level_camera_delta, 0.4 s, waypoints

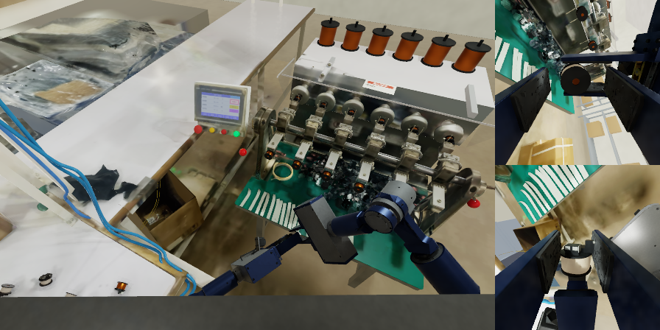R 134 660 293, -31 90 31, 47 43 -77, 30. L 112 655 276, 83 9 55, 30 -90 -31, 56. Base. Camera 849, -1 76 65, 100 2 0

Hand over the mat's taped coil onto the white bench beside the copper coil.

R501499501500500500487 L502501504500499501461 B500500500
